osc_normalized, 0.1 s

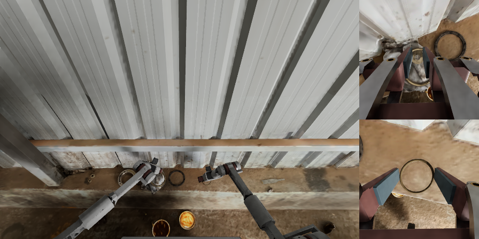R 584 -154 45, 33 8 -94, 23 -97 0, 59. L 611 136 113, 43 -13 -90, -36 -93 -3, 18. Base. Camera 113 -1 1039, 70 1 -71, 0 -100 -1

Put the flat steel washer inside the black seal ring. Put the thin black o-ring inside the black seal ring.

[-0.005, 0.016, -0.004, -0.002, -0.001, 0.007, -0.39, -0.006, -0.064, 0.003, -0.008, 0.000, -0.007, 0.66, 0.000, 0.000, 0.000]
